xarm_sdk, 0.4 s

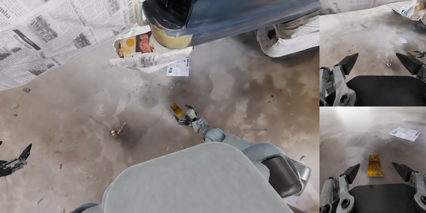R 330 -190 35, 76 32 -57, 39 -92 0, 94. L 297 457 523, 74 -31 -59, -38 -93 0, 101. Camera 109 8 1191, 23 -7 -97, -30 -95 0
right.set_servo_cartesian([329.6, -190.1, 34.9, 179.9, -55.3, 22.9])
right.set_gripper_position(792)
left.set_servo_cartesian([296.8, 457.3, 523.4, 179.7, -53.5, -22.0])
left.set_gripper_position(850)

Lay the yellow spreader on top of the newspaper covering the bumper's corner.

right.set_servo_cartesian([330.2, -187.3, 24.8, 179.9, -55.2, 23.3])
right.set_gripper_position(610)
